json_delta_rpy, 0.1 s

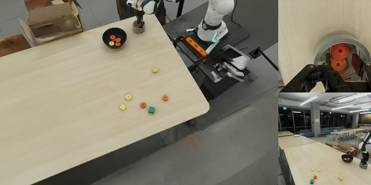R 367 -327 43, 0 0 -100, 27 96 0, 39. Camera 1014 682 1303, -25 -38 -89, -85 53 0

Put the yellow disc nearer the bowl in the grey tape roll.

{"arm": {"position": {"x": 0.5, "y": 0.8, "z": 9.1}}}
